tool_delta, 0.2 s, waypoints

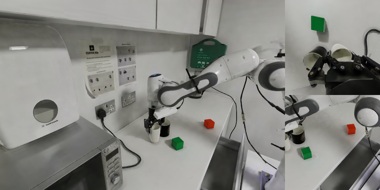R 68 500 703, 1 100 -1, -84 0 -55, 71. Camera 585, 0 35 93, 100 1 0

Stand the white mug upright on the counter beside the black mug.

R499500512499498502460
